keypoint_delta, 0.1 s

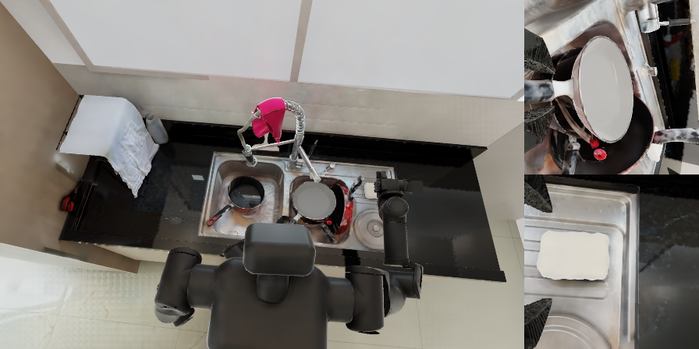R 548 1213 473, 20 93 29, -1 30 -95, 95. L 164 1270 340, 62 47 63, 71 0 -70, 39. Camera 1258, 2 91 41, 100 -2 0

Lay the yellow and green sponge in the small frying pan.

R509520515498513486496498482 L499500499506504492494503505
